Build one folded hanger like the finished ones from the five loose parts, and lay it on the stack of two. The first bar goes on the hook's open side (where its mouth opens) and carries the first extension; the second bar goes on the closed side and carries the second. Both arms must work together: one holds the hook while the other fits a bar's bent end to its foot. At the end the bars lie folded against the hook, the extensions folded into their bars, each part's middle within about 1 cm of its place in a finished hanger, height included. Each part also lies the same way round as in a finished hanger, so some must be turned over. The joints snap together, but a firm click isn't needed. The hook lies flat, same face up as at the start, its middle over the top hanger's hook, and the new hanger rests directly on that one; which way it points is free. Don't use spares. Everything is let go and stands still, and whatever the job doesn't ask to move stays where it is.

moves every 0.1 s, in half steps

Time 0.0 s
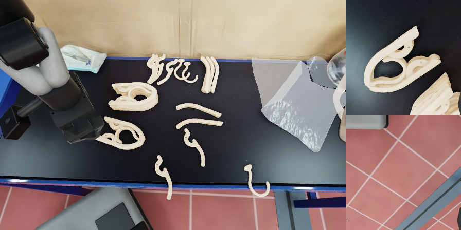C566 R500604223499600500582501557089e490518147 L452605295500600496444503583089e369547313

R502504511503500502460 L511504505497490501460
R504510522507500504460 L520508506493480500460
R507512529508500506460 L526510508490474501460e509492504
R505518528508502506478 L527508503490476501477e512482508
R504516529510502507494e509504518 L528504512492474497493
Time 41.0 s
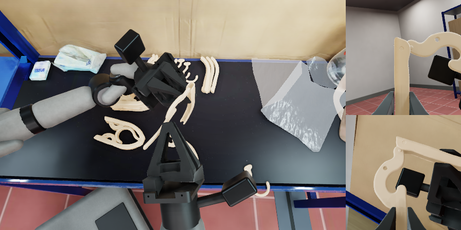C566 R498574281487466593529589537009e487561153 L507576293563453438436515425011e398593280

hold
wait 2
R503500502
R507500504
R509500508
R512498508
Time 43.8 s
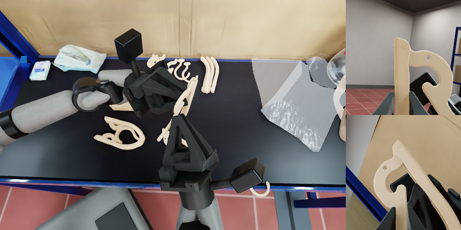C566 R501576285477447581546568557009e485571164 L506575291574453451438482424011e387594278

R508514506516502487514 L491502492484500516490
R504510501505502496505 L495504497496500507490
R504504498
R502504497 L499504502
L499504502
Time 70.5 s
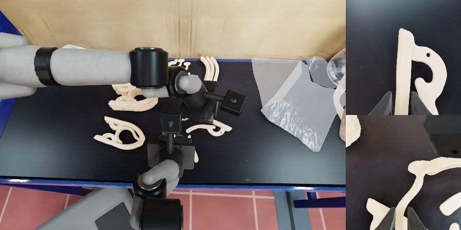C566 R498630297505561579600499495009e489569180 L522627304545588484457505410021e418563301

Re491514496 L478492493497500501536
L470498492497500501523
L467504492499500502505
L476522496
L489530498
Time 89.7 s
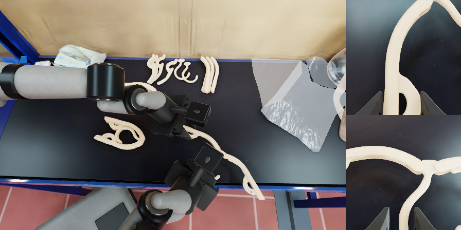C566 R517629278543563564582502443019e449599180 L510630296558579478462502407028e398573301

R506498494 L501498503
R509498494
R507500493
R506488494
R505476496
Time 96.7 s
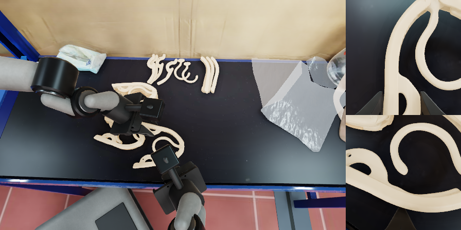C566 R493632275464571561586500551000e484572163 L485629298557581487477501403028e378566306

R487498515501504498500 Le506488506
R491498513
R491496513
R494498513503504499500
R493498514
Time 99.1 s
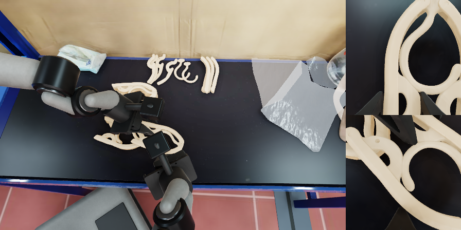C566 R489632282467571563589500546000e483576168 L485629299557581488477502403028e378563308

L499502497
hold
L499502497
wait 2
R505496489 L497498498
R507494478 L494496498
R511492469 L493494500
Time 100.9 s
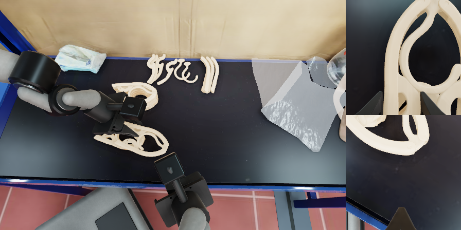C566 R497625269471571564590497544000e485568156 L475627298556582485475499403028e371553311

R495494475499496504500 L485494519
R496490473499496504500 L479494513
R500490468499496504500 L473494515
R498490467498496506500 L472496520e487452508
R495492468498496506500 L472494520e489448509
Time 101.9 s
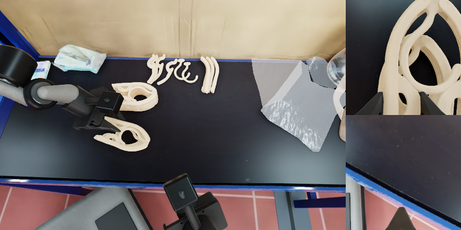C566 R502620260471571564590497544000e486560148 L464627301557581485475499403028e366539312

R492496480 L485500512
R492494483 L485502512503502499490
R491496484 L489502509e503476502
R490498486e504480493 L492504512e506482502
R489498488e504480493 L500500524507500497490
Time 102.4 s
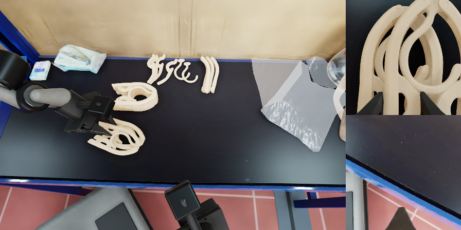C566 R502618257469570564589498545000e486557146 L458630299555582482475496403028e365535312

R493498488 L511492527509500494490
R502500487 L502502518507500497490
R498500489 L501504517
R498498489 L501504517
R499498490 L500506514
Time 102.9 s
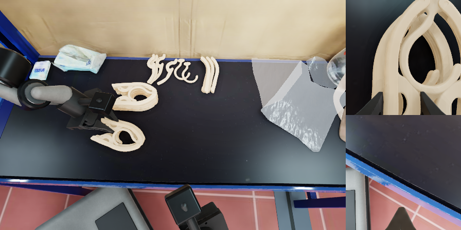C566 R502618255469571563589499545000e486555145 L459630301557581483475498403028e365535312

R499498490 L499508516503502499490
R497498491 L497506515
R497498491 L501502517506500499490
R494498494 L503504514507500497490
R492498497 L504506515507500497490
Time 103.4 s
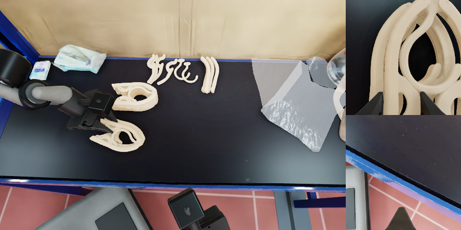C566 R503617254469571563589499545000e487553144 L458632301556581482474497403028e365536312

R492498497e504488501 L504508515506500499490e509500501
R492498497e504486501 L504506515506500499490e509498501
R497500498 L504504515506500499490
R501504496 L504502515506500499490
R498506496 L503504514507500500490
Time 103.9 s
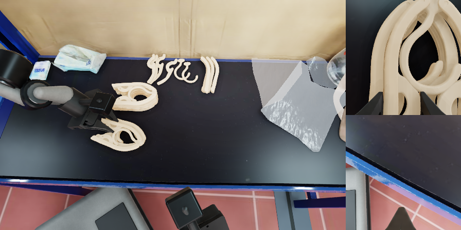C566 R502616255468570564589499546000e487552144 L458632302557580482474497404028e366535312

R499504497 L503504514507500500490
L501502513
L501502513
L499502512
L499502512
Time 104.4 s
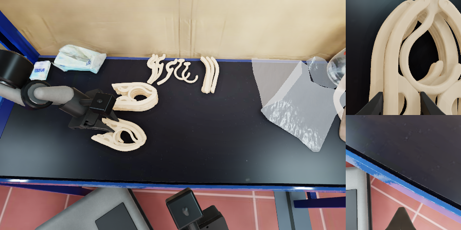C566 R502617254468570563589500546000e487552144 L459632302557580483473498404028e366536312

L499502512
L499502509
L497502508
L498492506
L498482503
L502484501
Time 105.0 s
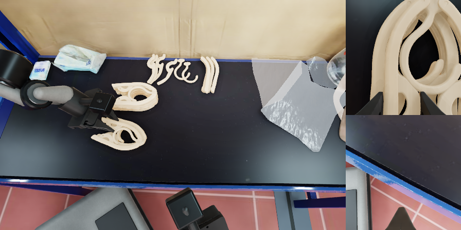C566 R502617254468570563589499546000e487552144 L458632303557581484474499403028e366535312

L504488505
L508490506
L511490505
L513490506
L510492507
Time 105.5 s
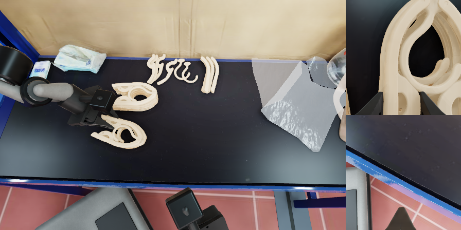C566 R502617254468570563589499546000e487552144 L458631304556581485474500403028e366535312

L509492501
L508492498
L508492498
L506494499
L504496498
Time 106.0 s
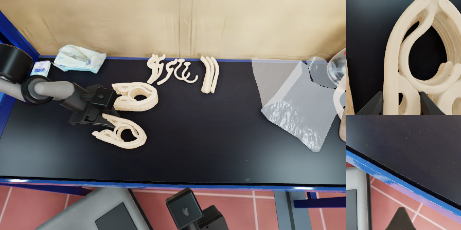C566 R502617254468570563589499546000e487552144 L459630304556581485474500403028e367535313

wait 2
L500504500
L503508499
L504510498
L502512501
L499512502
L497512501
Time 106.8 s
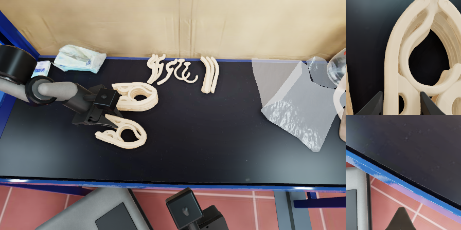C566 R502617254468570563589499546000e487552144 L461631304557580484474500403028e367536313

L497508501
L497506501
L497506501
L497506501
L497506501
L497504501
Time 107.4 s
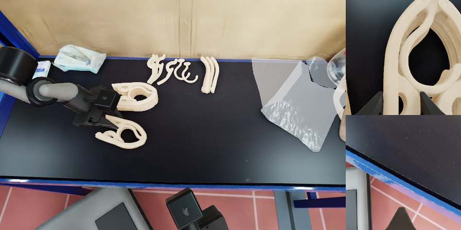C566 R502617254468570563589499546000e487552144 L461632304557581484474500403028e367537313

L497502501
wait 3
L497502501500500500514
L497502501500500500507
L497500501500500500505
L503498499
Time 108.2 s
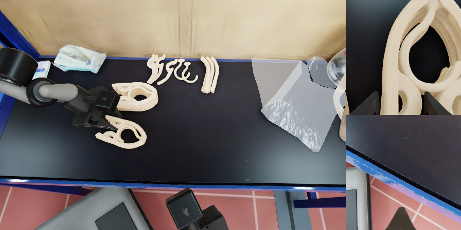C566 R502617254468570563589499546000e487552144 L460633304557581484474500403035e367537313

L503498499
hold
L497484501
L494472501
L488448497
L484428492
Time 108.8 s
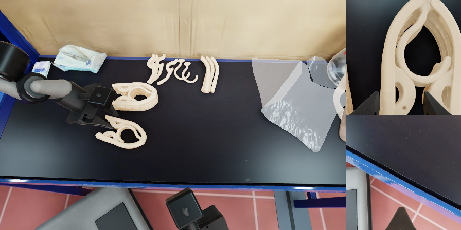C566 R502617254468570563589499546000e487552144 L458626303556581484473499404034e366531312

L483418493
L482418498
L488450499
L496482502
hold
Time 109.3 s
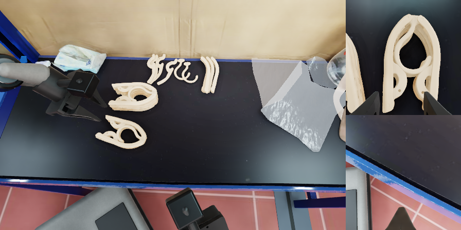C566 R502617254468570563589499546000e487552144 L456613303557581485473501404034e363517311

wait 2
R500500500500500500535
R500500500500500500535
R500500500500500500527
R500500500500500500507
hold
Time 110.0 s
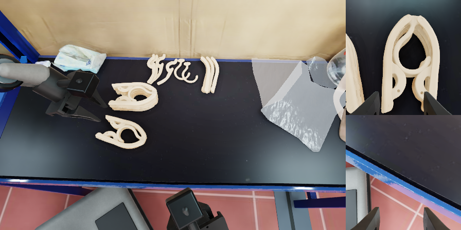C566 R502617254468570563589499546034e487552144 L456614303557581485474500404034e363517311

hold
hold
hold
hold
hold
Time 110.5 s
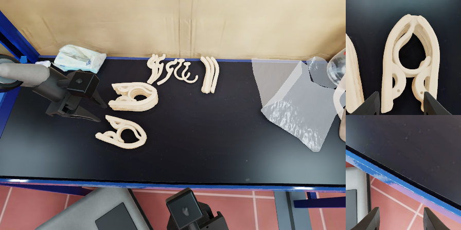C566 R502617254468570563589499546034e487552144 L456614303557581485474500404034e363517311

hold
hold
hold
hold
hold
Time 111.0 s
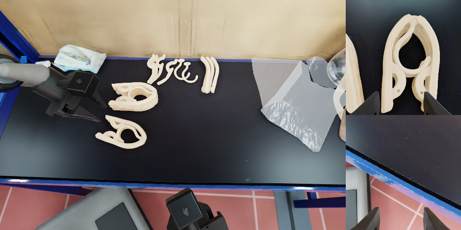C566 R502617254468570563589499546034e487552144 L456614303557581485474500404034e363517311

done
